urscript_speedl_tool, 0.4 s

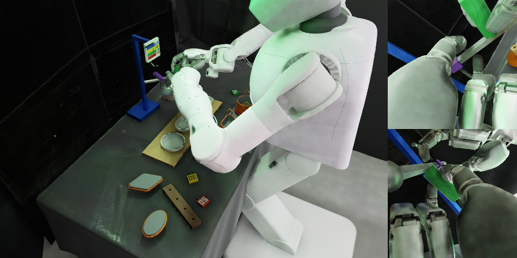R -84 667 1069, -70 47 -53, 66 16 -73, 17, tips -41 -83 196, -40 -108 195, -24 -79 95, -4 -81 90, 15 -87 80. L -119 684 1055, -14 -2 99, -13 99 0, 24, tips -44 80 195, -43 112 195, -25 78 98, -4 80 93, 15 85 83. Camera 870, -1 68 73, 100 2 0

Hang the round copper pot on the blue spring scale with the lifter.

speedl(in_tool([-0.011, -0.002, -0.006, 0.00, 0.00, 0.00]), a=5) # right
rq_move(255) # right
set_thumb([0.000, 0.000, 0.000]) # right
set_index([0.000, 0.000, 0.000]) # right
set_middle([0.000, 0.000, 0.000]) # right
set_ring([0.000, 0.000, 0.000]) # right
set_little([0.000, 0.000, 0.000]) # right
speedl(in_tool([0.004, -0.013, -0.014, 0.00, 0.00, 0.00]), a=5) # left
rq_move(178) # left
set_thumb([-0.001, -0.003, 0.001]) # left
set_index([-0.001, 0.002, 0.001]) # left
set_middle([0.000, 0.000, 0.000]) # left
set_ring([0.000, 0.000, 0.000]) # left
set_little([0.000, 0.000, 0.000]) # left
